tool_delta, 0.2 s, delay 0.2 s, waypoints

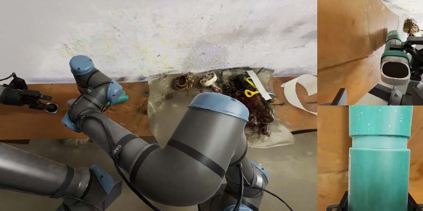R -347 689 265, -25 96 -11, 42 1 -91, 71. L -532 646 249, 89 46 -1, 45 -87 18, 88. Camera 759, 1 94 35, 100 -1 0

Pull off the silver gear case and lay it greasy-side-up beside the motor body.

R500500500500500500460 L493525546478497505500
